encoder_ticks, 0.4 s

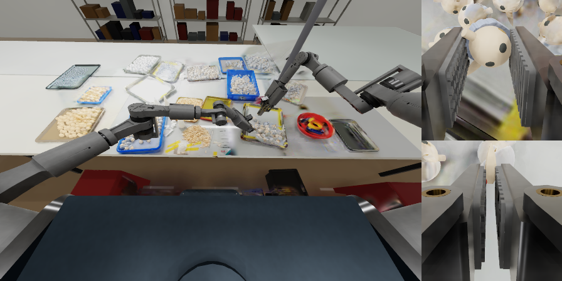R joints -36 59 64 -54 70 94 -81, 636 -328 67, -3 21 -98, 99 15 0, 4. L joints 8 109 -14 -50 -65 35 -16, 517 -248 60, 22 -67 -71, -95 -32 0, 23. Torso joints 11. Base. Head 0 57. Camera 62 2 618, 54 -1 -84, 0 -100 1
1643,2724,2772,1438,2847,3115,1122,4,2140,3289,1894,1476,1309,2442,1863,23,11,0,0,2048,2048,2699

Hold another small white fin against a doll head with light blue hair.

1702,2776,2761,1598,2785,3083,1045,0,2131,3295,1949,1501,1265,2401,1862,18,11,0,0,2048,2048,2698
